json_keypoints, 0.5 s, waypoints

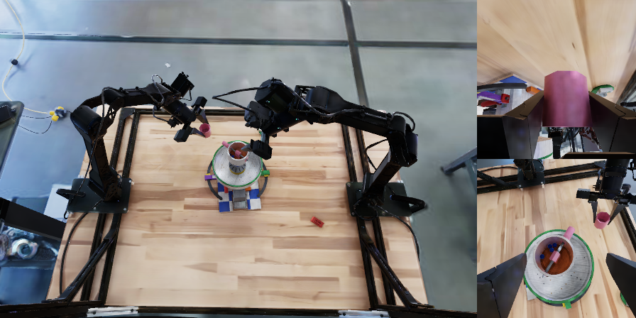R 94 -20 303, 3 65 -76, 99 -13 -7, 79. L 241 133 85, -21 -66 -73, 92 -37 8, 40. Camera -314 6 1024, 42 0 -91, 1 -100 1
{"right": {"points": [90.2, -97.7, 394.1, 45.5, -13.6, 306.0, 143.1, -26.3, 299.5]}, "left": {"points": [266.1, 211.6, 172.0, 269.0, 121.6, 87.2, 213.8, 143.8, 82.7]}}

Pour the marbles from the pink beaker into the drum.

{"right": {"points": [90.1, -97.8, 393.9, 44.9, -13.5, 305.9, 143.7, -26.4, 299.4]}, "left": {"points": [270.5, 213.7, 149.4, 250.3, 130.7, 64.6, 231.7, 138.0, 64.2]}}
